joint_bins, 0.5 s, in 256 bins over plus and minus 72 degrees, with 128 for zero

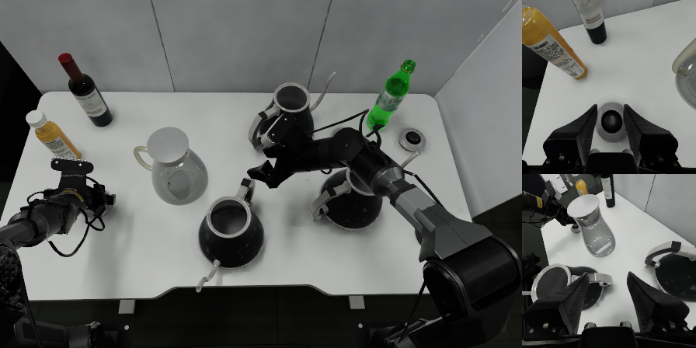R joints 26 100 -71 48 43 -63, 351 -27 196, 24 69 -68, 86 -48 -19, 62. L joints 14 92 -32 23 -6 -6, 341 379 67, 60 11 -79, -2 -99 -16, 42. Camera -3 2 850, 45 -4 -89, 0 -100 4

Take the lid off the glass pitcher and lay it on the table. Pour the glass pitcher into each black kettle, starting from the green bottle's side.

153 153 76 89 132 182 218 141 133 133 178 72 105 94
